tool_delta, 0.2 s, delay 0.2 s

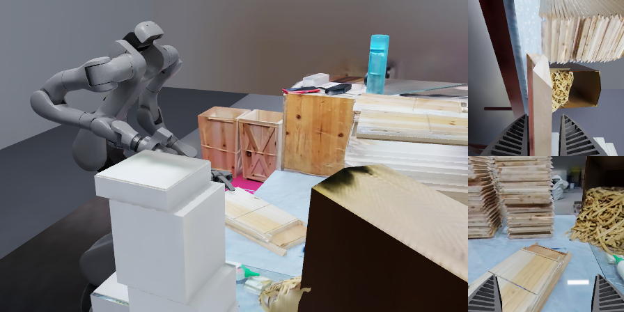R -115 640 1552, 88 36 -30, -33 2 -94, 119. L -10 805 1759, 50 0 -86, 0 -100 0, 40. Camera 833, 0 34 94, 100 0 0

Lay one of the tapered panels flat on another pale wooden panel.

L500501464500500500525
